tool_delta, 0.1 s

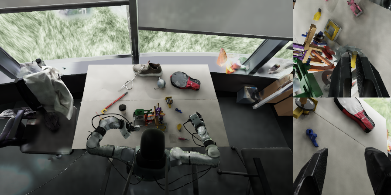R 357 996 378, -10 43 90, 81 -48 32, 46. L -62 1008 271, 74 67 -6, -60 62 -51, 6. Camera 1154, 2 89 46, 100 -2 0

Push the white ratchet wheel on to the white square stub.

R500500500500500500499 L491494514492486518494
